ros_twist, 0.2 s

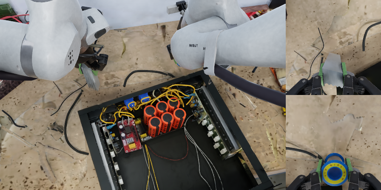R 707 -202 70, 19 3 -98, 16 -99 0, 49. L 669 102 133, 19 -6 -98, -35 -94 -1, 35. Camera 204 30 771, 48 -9 -87, -19 -98 0

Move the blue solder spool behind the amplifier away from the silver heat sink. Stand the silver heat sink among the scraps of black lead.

right_twist: {linear: {x: -0.001, y: -0.003, z: 0.002}, angular: {x: 0.00, y: 0.00, z: 0.00}}
right_gripper: {position: 0.009}
left_twist: {linear: {x: 0.000, y: 0.000, z: 0.000}, angular: {x: 0.00, y: 0.00, z: 0.00}}
left_gripper: {position: 0.000}
